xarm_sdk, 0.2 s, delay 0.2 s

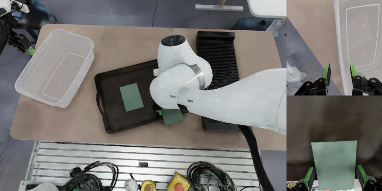R 380 -102 161, -31 -10 -95, 33 -95 0, 88. L 570 493 275, -6 -20 -98, -30 -93 21, 44. Camera 153 2 906, 36 2 -93, 5 -100 0
right.set_servo_cartesian([379.8, -102.3, 160.5, -179.7, 18.9, 19.1])
right.set_gripper_position(850)
left.set_servo_cartesian([570.1, 493.0, 275.2, 167.8, -0.1, -17.7])
left.set_gripper_position(425)

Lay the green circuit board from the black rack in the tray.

right.set_servo_cartesian([377.6, -102.8, 155.1, -179.8, 18.9, 18.7])
right.set_gripper_position(429)
left.set_servo_cartesian([569.9, 493.0, 275.0, 167.7, -0.1, -17.8])
